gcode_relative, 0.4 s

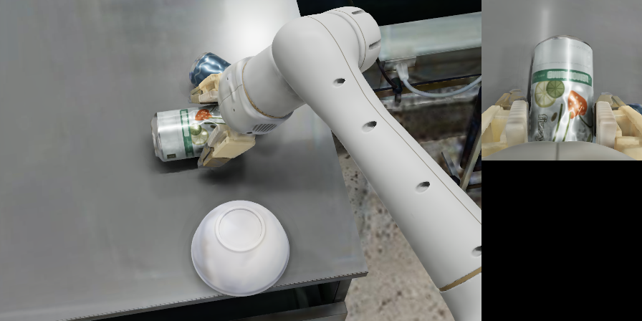R 721 1 34, 17 56 -81, 97 6 24, 81. Camera 171 22 938, 48 -6 -87, -13 -99 0

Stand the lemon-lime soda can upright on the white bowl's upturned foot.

G91 G1 X-8.2 Y7.7 Z37.2 A0.0 B0.1 C0.0 S73.7
